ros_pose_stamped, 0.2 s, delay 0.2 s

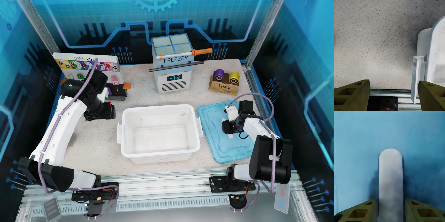R 271 -341 35, 39 7 -92, 18 -98 0, 24. L 241 235 244, 21 0 -98, 1 -100 0, 50. Camera -183 2 945, 53 -3 -85, -5 -100 0
right_pose: {position: {x: 0.2706, y: -0.3407, z: 0.0351}, orientation: {x: -0.975, y: -0.089, z: -0.203, w: 0.020}}
right_gripper: {position: 0.0239}
left_pose: {position: {x: 0.2414, y: 0.2349, z: 0.2443}, orientation: {x: -0.994, y: -0.004, z: -0.106, w: 0.001}}
left_gripper: {position: 0.0500}

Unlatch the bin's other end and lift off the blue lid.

right_pose: {position: {x: 0.2694, y: -0.3418, z: 0.0263}, orientation: {x: -0.976, y: -0.089, z: -0.199, w: 0.017}}
right_gripper: {position: 0.0101}
left_pose: {position: {x: 0.2412, y: 0.2348, z: 0.2444}, orientation: {x: -0.994, y: -0.004, z: -0.106, w: 0.001}}
left_gripper: {position: 0.0502}
